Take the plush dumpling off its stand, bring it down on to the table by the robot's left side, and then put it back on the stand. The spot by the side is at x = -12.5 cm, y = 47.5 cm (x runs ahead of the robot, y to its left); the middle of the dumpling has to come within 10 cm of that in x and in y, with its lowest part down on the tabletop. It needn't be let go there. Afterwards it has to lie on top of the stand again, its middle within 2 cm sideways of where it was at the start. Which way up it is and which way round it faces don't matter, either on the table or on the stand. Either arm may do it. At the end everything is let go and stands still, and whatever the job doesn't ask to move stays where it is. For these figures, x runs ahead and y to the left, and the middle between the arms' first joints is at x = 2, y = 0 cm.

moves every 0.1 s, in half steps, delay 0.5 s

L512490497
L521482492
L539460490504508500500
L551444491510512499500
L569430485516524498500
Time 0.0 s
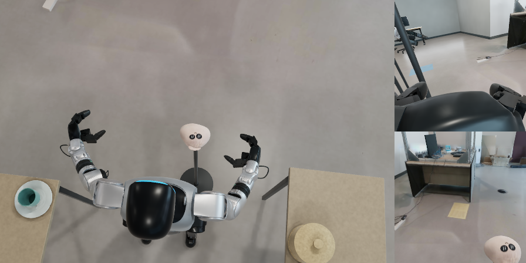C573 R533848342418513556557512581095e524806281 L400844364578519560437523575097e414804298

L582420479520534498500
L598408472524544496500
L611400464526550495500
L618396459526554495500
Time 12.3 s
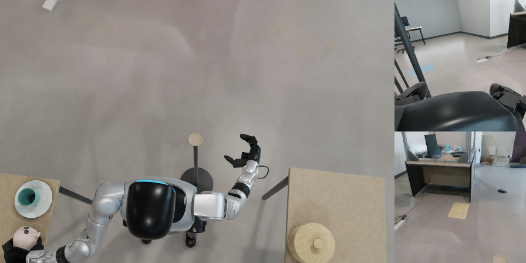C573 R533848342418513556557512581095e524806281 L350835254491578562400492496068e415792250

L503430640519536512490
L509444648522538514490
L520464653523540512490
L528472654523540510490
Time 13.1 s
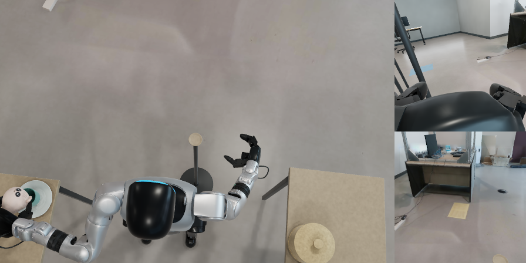C573 R533848342418513556557512581095e524806281 L350810291505567574405481523068e414790249

L589488635520544500490
L598486630520544500490
L611484619520546496490
L618482612519546494490
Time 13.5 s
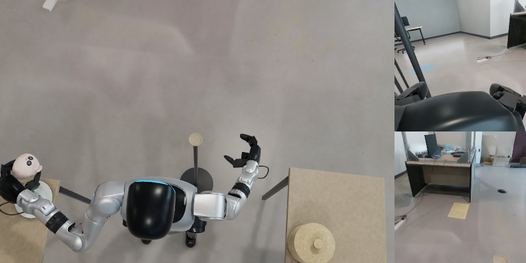C573 R533848342418513556557512581095e524806281 L358808318523557579414475544068e409794258

L631476601517548492490
L638474592517548492490
L647470577513546489490e514524561
L652466567513546487490
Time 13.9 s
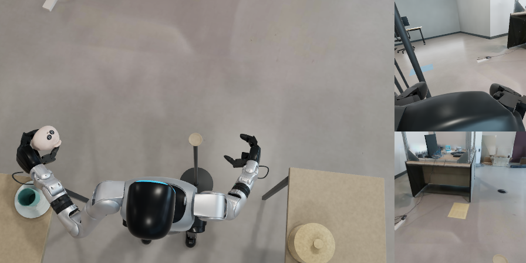C573 R533848342418513556557512581095e524806281 L374807340545547576427471561068e406798268

L658462548510548485490
L663458535508548485490
L667452519506548483490
L668448509504550483490
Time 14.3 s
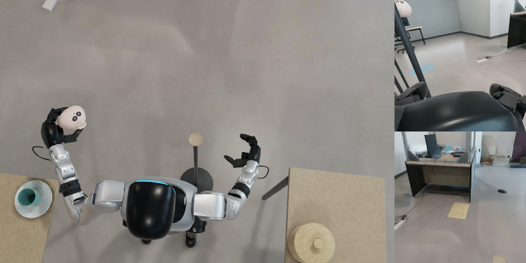C573 R533848342418513556557512581095e524806281 L397804357568536564444470577068e407802278

L666446491502550482490
L664446477500548482490
L661444461498548482490
L658444451498548484490
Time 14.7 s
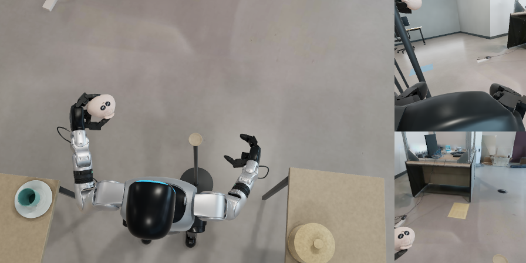C573 R533848342418513556557512581095e524806281 L424799364586527544463472589068e411805287

L649448440496546484490
L640452435495544486490
L625458431495540488490
L615464430497536492490
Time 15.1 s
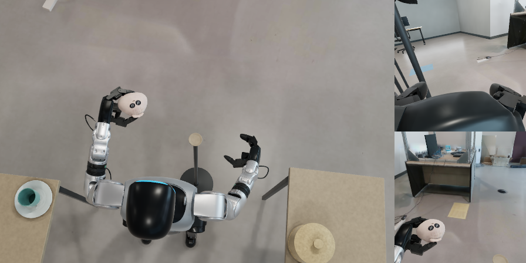C573 R533848342418513556557512581095e524806281 L451792361597518518486478597068e416806295

L599474431499528494490
L590480434502522496490
L574492440504514498490
L565500445508510499490
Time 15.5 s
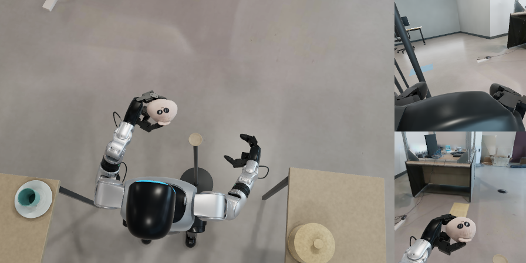C573 R533848342418513556557512581095e524806281 L475785351599508493509484598068e425808302

L546510457510506499490
L535514466510506497490
L524510479510504497490
L519506488510504497490
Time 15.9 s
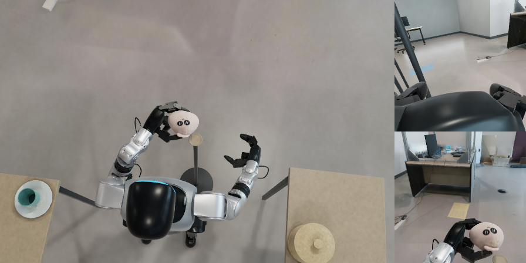C573 R533848342418513556557512581095e524806281 L490785340598504480521489597068e433809303

L513498493508504497490
L512496495506504499490
L510494497
L510492495
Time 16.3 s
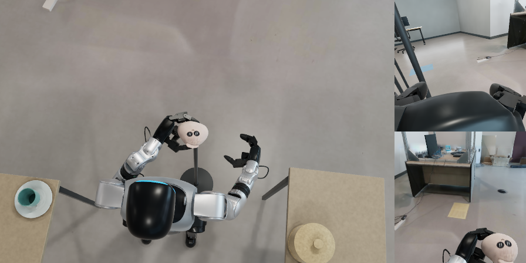C573 R533848342418513556557512581095e524806281 L495790335598505479521488597068e434810298

L510492495
L510492495
L508492497
L504494500
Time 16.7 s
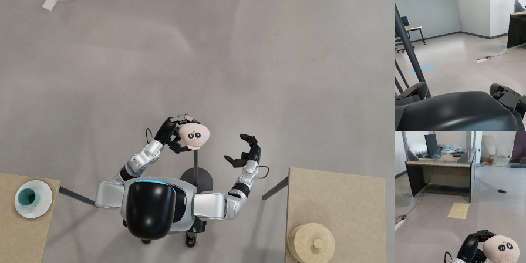C573 R533848342418513556557512581095e524806281 L495790335598504479521486597068e433811297

L502494500
L502496500
L500496500
hold
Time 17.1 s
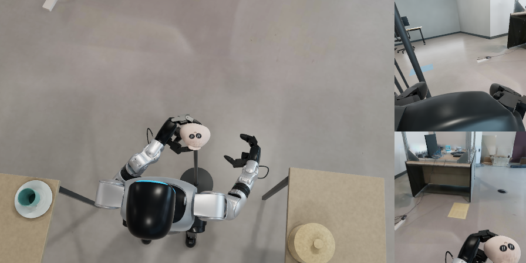C573 R533848342418513556557512581095e524806281 L496790334597505478523486596068e433811297

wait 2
L500498500502500498531
L500498500502500498531
L500498500500500500522
L500504500498500502515
L500504500498500502510
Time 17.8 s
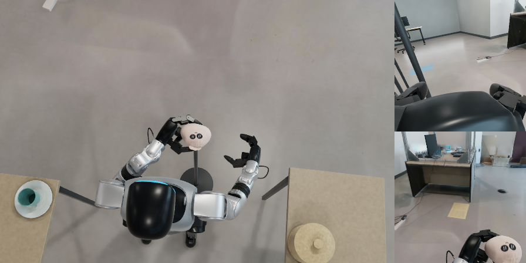C573 R533848342418513556557512581095e524806281 L496790334597506478523485596068e434810298

L500498500500500498508
L500498500500500498506
L500498500500500500505
L500500500500500500505
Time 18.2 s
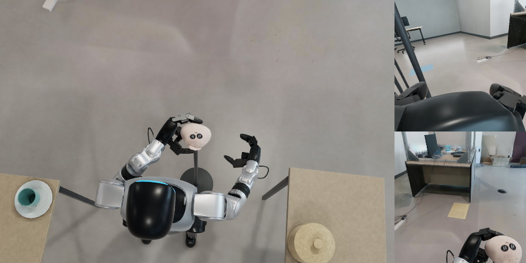C573 R533848342418513556557512581095e524806281 L497790334597505478523485596085e434810298

L500500500500500500505
L490498501
L480498504
L465496508
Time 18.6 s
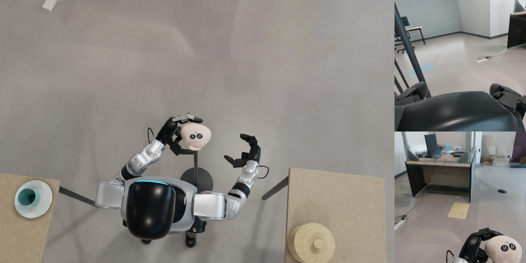C573 R533848342418513556557512581095e524806281 L497790334597505477523484596088e434810298

L457496509
L441494514
L433492515
L431490515
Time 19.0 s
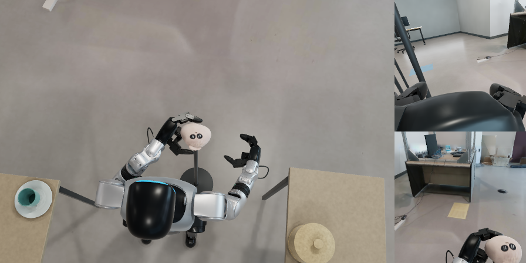C573 R533848342418513556557512581095e524806281 L495790335597506478522485596089e432810298

L433490515
L445490514
L457492511
L477496506
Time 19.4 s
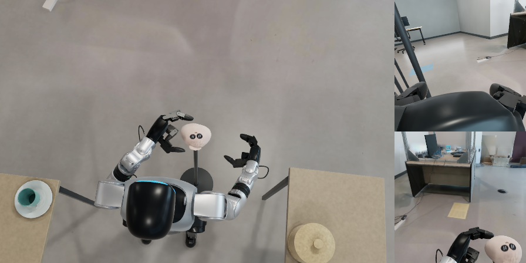C573 R533848342418513556557512581095e524806281 L486790337597506478523485596089e427810296

L488500503
L494502503
L496502502
L496502502
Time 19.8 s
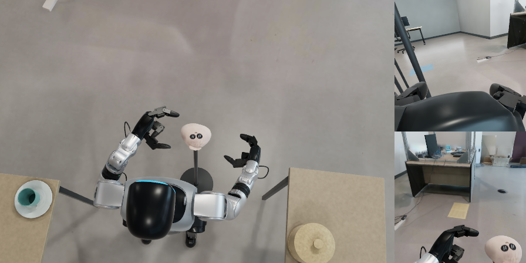C573 R533848342418513556557512581095e524806281 L476788339597505478523484596089e421809295

L496504502
hold
hold
hold
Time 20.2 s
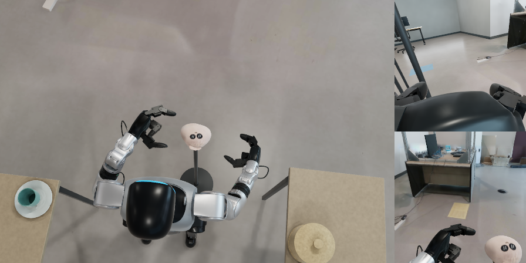C573 R533848342418513556557512581095e524806281 L475788339597504478523484596089e420809294

hold
hold
hold
hold
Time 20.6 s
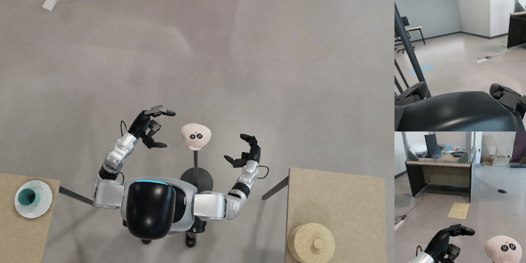C573 R533848342418513556557512581095e524806281 L475788340597505478523484596089e420809294

hold
hold
hold
hold
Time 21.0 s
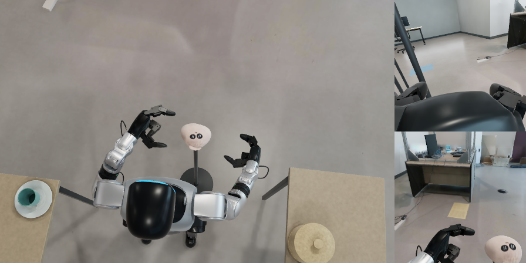C573 R533848342418513556557512581095e524806281 L475788340597505478523484596089e420809294

hold
hold
hold
hold
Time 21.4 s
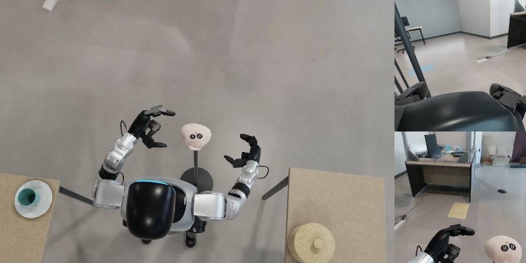C573 R533848342418513556557512581095e524806281 L475788340597505478523484596089e420809294

done
